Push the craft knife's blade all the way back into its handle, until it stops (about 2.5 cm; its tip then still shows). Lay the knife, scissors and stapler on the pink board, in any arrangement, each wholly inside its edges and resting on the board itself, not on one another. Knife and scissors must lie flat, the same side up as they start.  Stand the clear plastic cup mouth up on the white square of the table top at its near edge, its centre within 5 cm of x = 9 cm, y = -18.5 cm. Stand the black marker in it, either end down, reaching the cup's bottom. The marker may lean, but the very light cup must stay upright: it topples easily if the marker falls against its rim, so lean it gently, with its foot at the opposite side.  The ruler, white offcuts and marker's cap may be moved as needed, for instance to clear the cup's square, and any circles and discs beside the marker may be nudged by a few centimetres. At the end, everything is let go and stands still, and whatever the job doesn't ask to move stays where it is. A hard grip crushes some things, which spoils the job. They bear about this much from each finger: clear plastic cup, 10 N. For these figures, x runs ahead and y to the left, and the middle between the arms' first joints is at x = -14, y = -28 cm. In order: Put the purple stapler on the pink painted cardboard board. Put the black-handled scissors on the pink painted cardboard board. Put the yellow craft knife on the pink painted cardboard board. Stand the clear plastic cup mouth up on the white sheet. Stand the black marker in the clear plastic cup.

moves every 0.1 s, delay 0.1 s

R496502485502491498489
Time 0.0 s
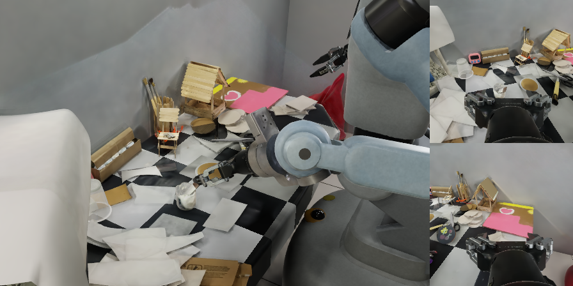C532 R581645590421557521525500597104e704607510 L501647452446559560573498568104e630610387

R492505470504482496489
R491508460505477495481e522475537
R491509456505475494486e520475544
R491511454505474494481
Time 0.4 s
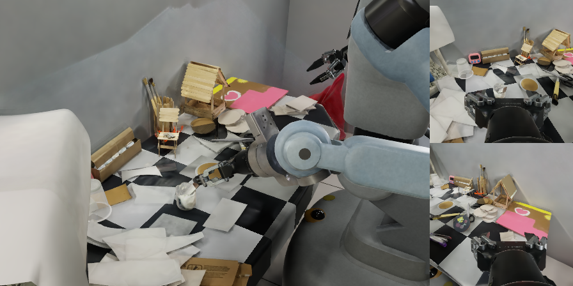C532 R577647578421561503499493600087e709601520 L501647452446559560573498568104e630610387

R490510455505475495487
R491511456505475494481
R490510456505474494487
R490511456505474495492
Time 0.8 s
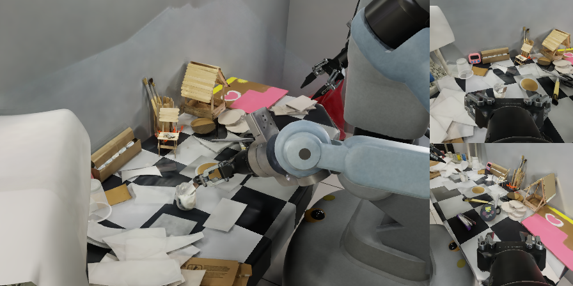C532 R575652562428567483467488593068e711596538 L501647452446559560573498568104e630610387

R491513456505474495500
R491514457505474495488
R492515459505474495489
R493517459505474495482
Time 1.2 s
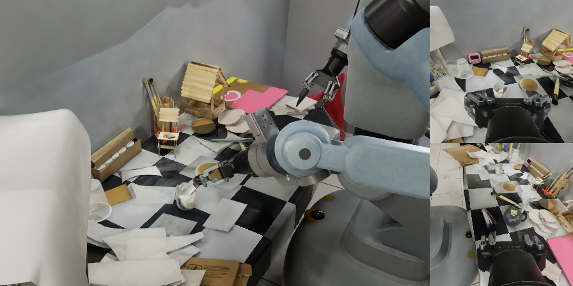C532 R571657543444575464433486573057e703595564 L501647452446559560573498568104e630610387

R492518460506474495487
R492516465505477495492e445526533
R492513470504480496500
R494507484502490498500
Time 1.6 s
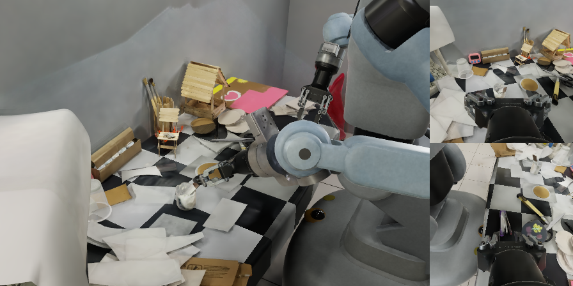C532 R569665526469582452409488539039e681602585 L501647452446559560573498568104e630610387

R496501496
hold
hold
hold
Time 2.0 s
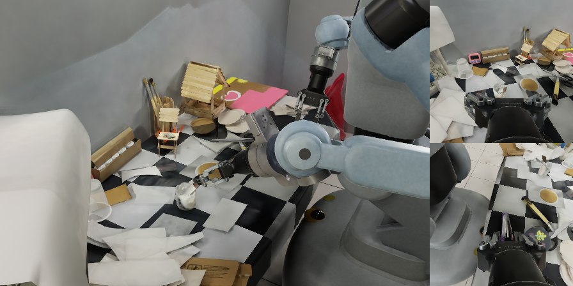C532 R568666523472583452407489534039e675607586 L501647452446559560573498568104e630610387

R495507489500502500500
R490513477500504501500
R488515469499505501500
R488516469500505500500
R493509481e495522479
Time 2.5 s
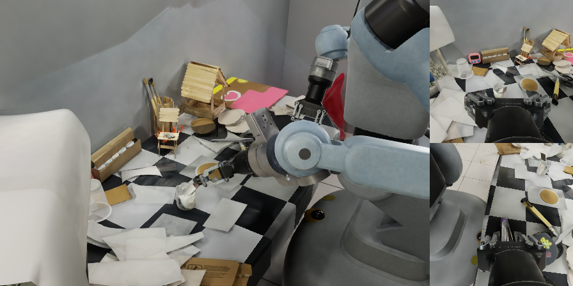C532 R563672515468583454409488540039e672614581 L501647452446559560573498568104e630610387

R497507490e500515482
R497510494
R498513493
R498514495
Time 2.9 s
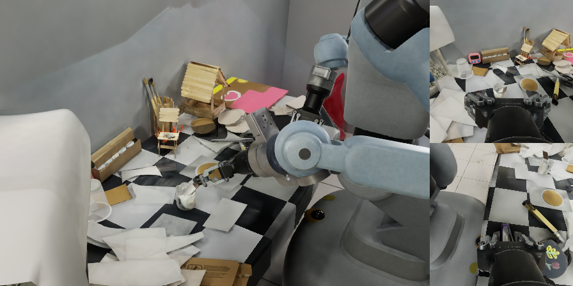C532 R561676510468583455410488541039e671620574 L501647452446559560573498568104e630610387

R499509498499501500462e503507487
R500503499500501500462e504505489
R501500500500501499474
R501501500500500499477
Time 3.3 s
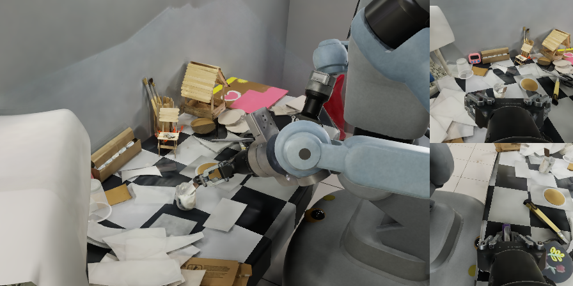C532 R561678509467583455410488542024e671622571 L501647452446559560573498568104e630610387

R501501500500500500477
R500500500500500500477
R501491502
R502481504
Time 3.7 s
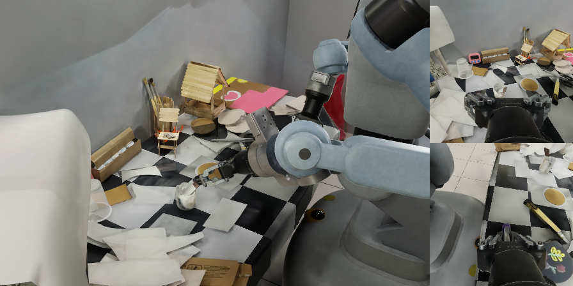C532 R561678509468583455410488542024e671622572 L501647452446559560573498568104e630610387

R502469513
R504463521e508490507
R503465524e508490507
R504470518
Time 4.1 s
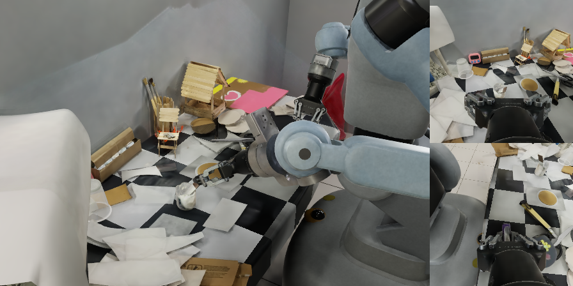C532 R563667515469583454410489542024e672619575 L501647452446559560573498568104e630610387

R502483511
R500494503
R500498499
hold
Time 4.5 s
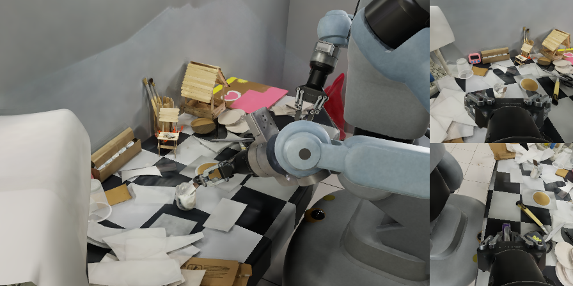C532 R564661519468583455410488542024e673616577 L501647452446559560573498568104e630610387

hold
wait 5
R494499517500501500490
R489497534500502500490
R482498554501504500490
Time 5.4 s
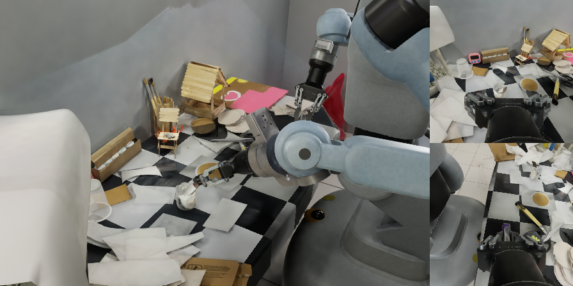C532 R563660522468583454410489542024e673616578 L501647452446559560573498568104e630610387

R480497561501505500490
R478497566501505500490e492479526
R478497565500505500490e490476529
R477500568501505500490
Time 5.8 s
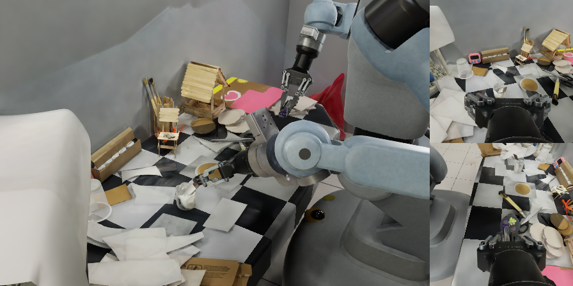C532 R555658545465582455412488546024e670611585 L501647452446559560573498568104e630610387

R477500565501505500490
R476500565501505500490e481485521
R474500564500505500490e478483523
R474504565501505499490
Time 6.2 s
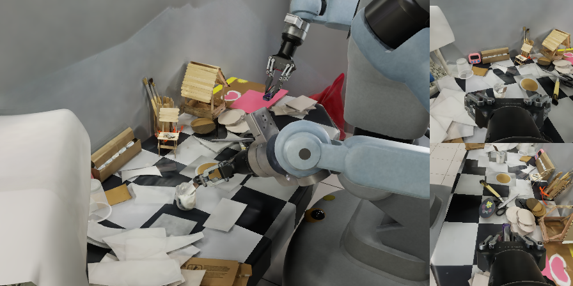C532 R545657570463582458415487551024e662605593 L501647452446559560573498568104e630610387

R473505562500505499490
R471506561500505500490
R471507562500505500490e465489515
R471507560499505499490e463485516
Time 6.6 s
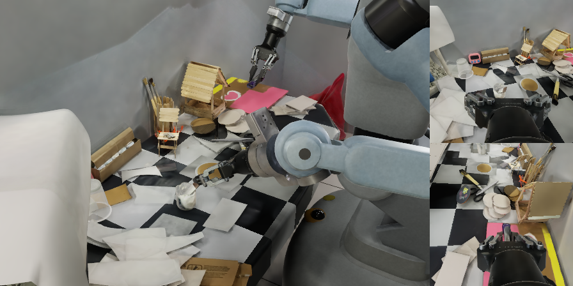C532 R536658592461583460417487555024e651605598 L501647452446559560573498568104e630610387

R472508563500506499490
R468520548500504500490
R466532535500503499490
R475533518e463497500
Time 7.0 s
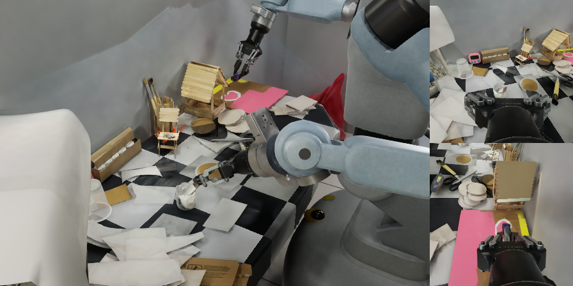C532 R521663616458583462420487559024e633601602 L501647452446559560573498568104e630610387

R485527510e478495501
R496523507
R498520502
R500512502
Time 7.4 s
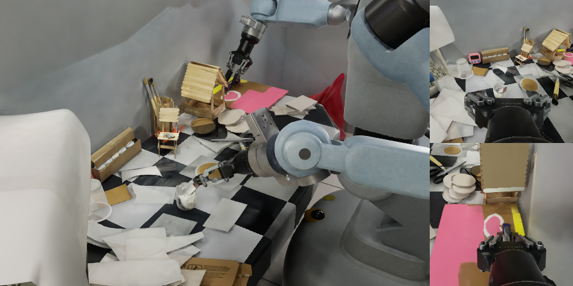C532 R515673619458583462421488560024e623601601 L501647452446559560573498568104e630610387

R500506501
R500503500500500500515
R500502500500500500515
R500502500500500500513e501495503
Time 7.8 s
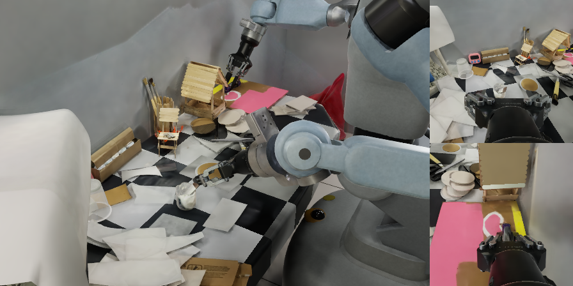C532 R515675619459583462421488560030e622602601 L501647452446559560573498568104e630610387

R500502500e501495503
R502502502
hold
hold
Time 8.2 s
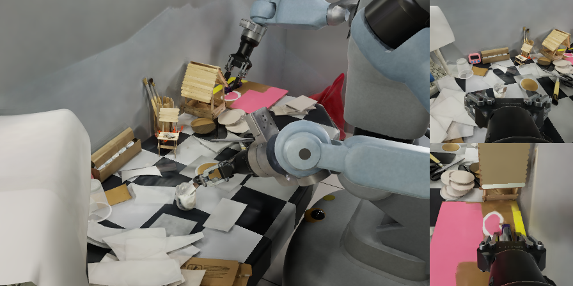C532 R515676620459583463421488560038e623601602 L501647452446559560573498568104e630610387

hold
hold
hold
hold
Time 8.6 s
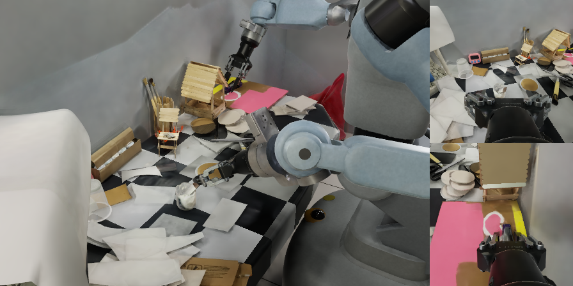C532 R515676619459583462421488560038e623601602 L501647452446559560573498568104e630610387

hold
R500484500
R500468500
R504458489500499496500
R510459476500498490500
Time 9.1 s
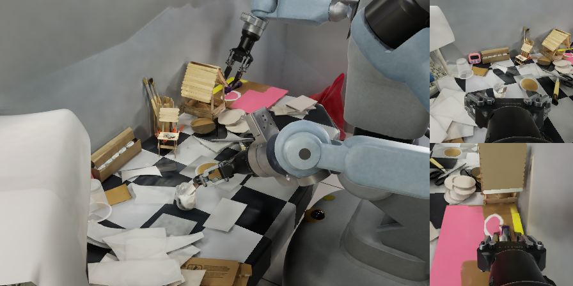C532 R516668619460584462421490561038e624598603 L501647452446559560573498568104e630610387

R518471459500496484500e500476512
R524481449501496479500e495475511
R527490444502498477500
R523490442502500480500
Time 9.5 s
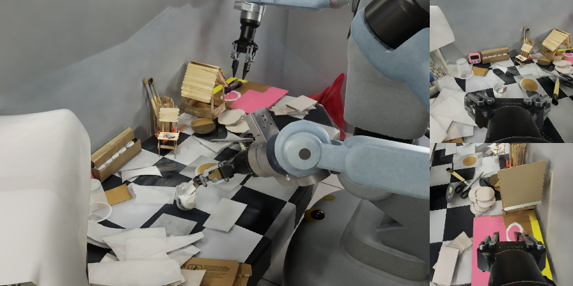C532 R525658603484591461421512560038e624589608 L501647452446559560573498568104e630610387

R522494443505505482500
R522497452509511484500e473367513
R510498461504504492500
R515503467511515490500e447337486
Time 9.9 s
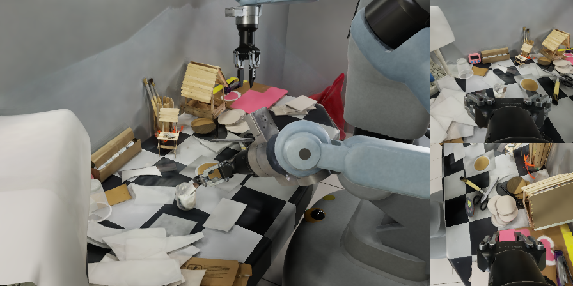C532 R530655581500593464427525563038e620576611 L501647452446559560573498568104e630610387

R521508460517525487500e429331458
R526512452523533486500e415340432
R532515456529542484500e409354408
R537518460534548482500e409377395
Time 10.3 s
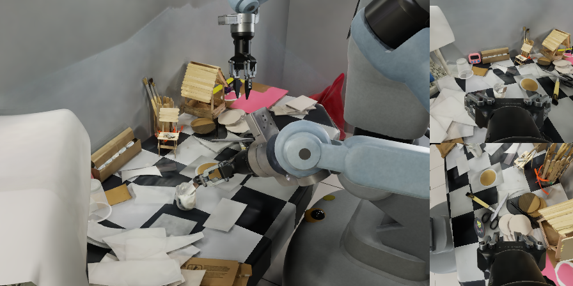C532 R525655555501593464432527568038e601541606 L501647452446559560573498568104e630610387

R541521461539552481500e408400384
R544522469540550480500e417423386
R549522475539547479500e425444393
R550519491534537481500e444460413
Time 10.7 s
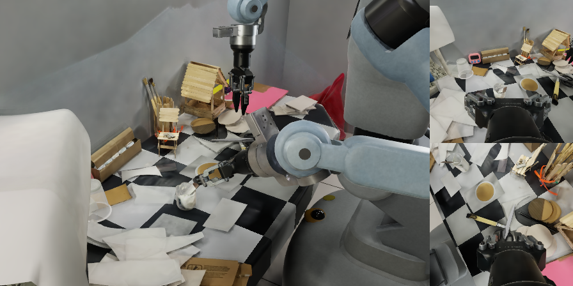C532 R523657536498597475458521588038e582522589 L501647452446559560573498568104e630610387

R548514503528526484500e461473434
R539508508520515488500e477483457
R520503505508504494500e491493481
R505501502
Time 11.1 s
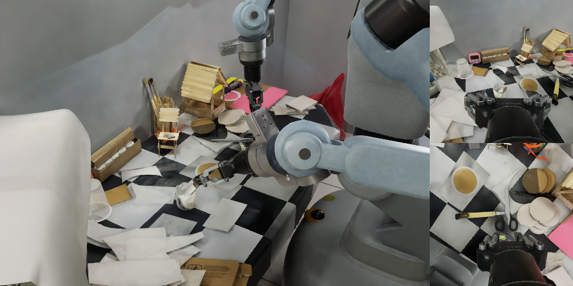C532 R535661535509600500485501599038e570514570 L501647452446559560573498568104e630610387

hold
hold
hold
R496514498501501498500
R491528497501503497500
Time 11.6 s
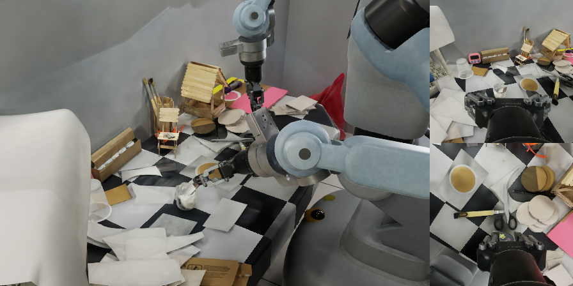C532 R535662535511599501486500599038e570515570 L501647452446559560573498568104e630610387

R493524498501503497500e489537515
R495518501e498536525
R496518496
R500518497499501499500
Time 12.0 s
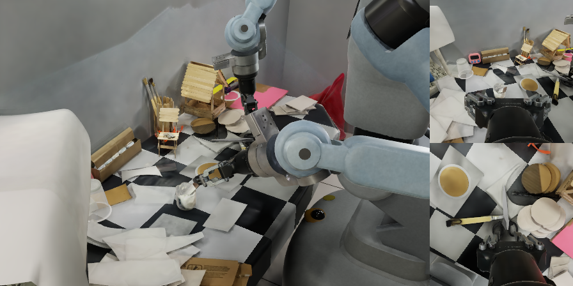C532 R533670535513599503489499599038e566525573 L501647452446559560573498568104e630610387

R500516499e500527515
R501515500e503530519
R503516497
R502509498499500500462
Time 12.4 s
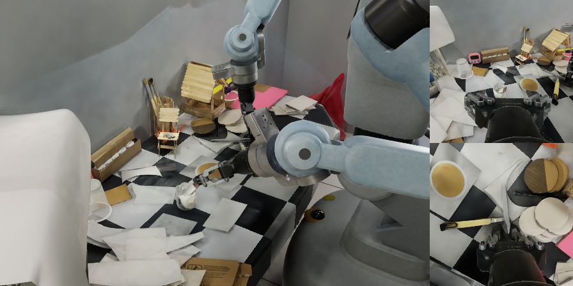C532 R533677535514599502490499599038e565535578 L501647452446559560573498568104e630610387

R500503499500500500462
R500500500500500500469
R500500500500500500469e501504503
R500501500500500500469e501504503
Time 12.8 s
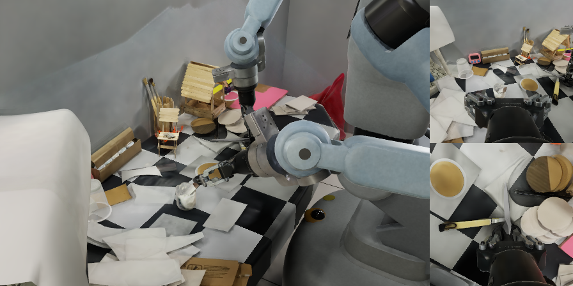C532 R533678535514599502490499599032e565537578 L501647452446559560573498568104e630610387

R499494498
R498487498
R489485495e502501503
R482488492e494494489
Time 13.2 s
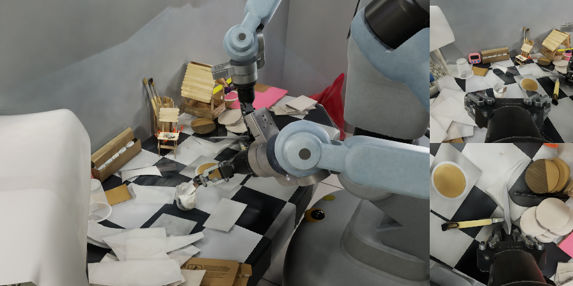C532 R533676535514599502490500599032e566536578 L501647452446559560573498568104e630610387

R480484490499498501490
R480477495501495503490
R484473501501493504490
R490473500500492504490
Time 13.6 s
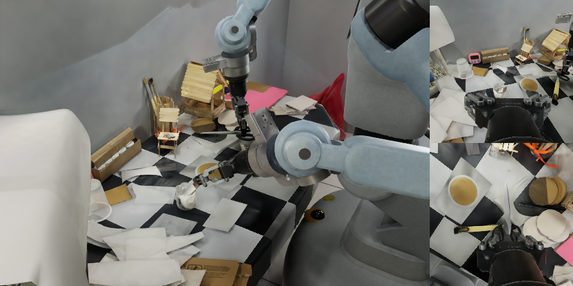C532 R525668530512599501485501599032e563526569 L501647452446559560573498568104e630610387

R496483503501495503490
R501495501
R503500500
hold
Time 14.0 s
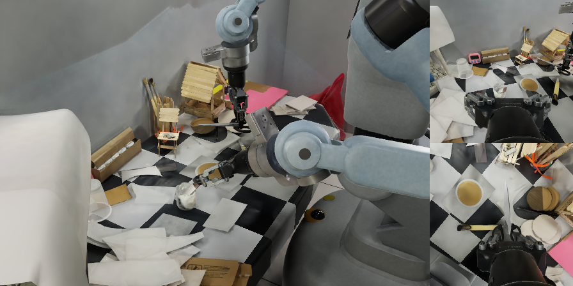C532 R523663530509600502479500598032e564518564 L501647452446559560573498568104e630610387

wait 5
R506499516500495499490
R512498533501491499490
R518498552503488498490
R522498557501485497490
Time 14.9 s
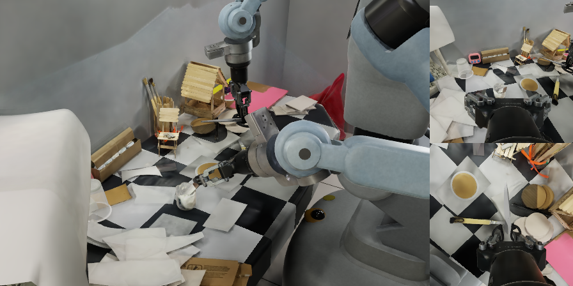C532 R526662539509600504469499595032e567514565 L501647452446559560573498568104e630610387

R523498562501485498490
R522499561501485498490
R523502558501485497490
R520503558501485498490
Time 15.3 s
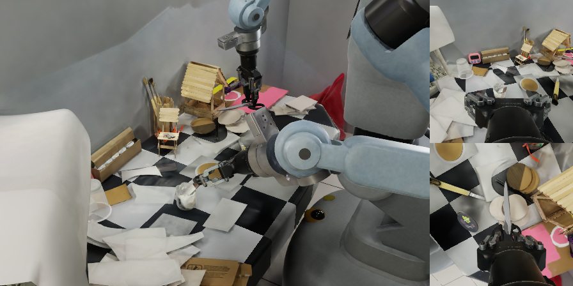C532 R535662565511599508446499584032e575511574 L501647452446559560573498568104e630610387

R520503559501485498490e513496511
R519503561501485498490e511497509
R517503563502485498490
R517504564502486498490
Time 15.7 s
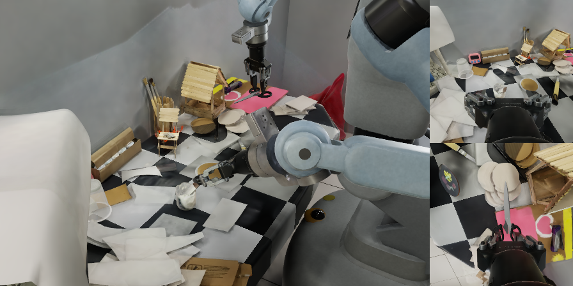C532 R542663589511599512427500568032e581511580 L501647452446559560573498568104e630610387

R517512559501490499490
R517520556501495499490e515522529
R514523539e511525526
R506522522
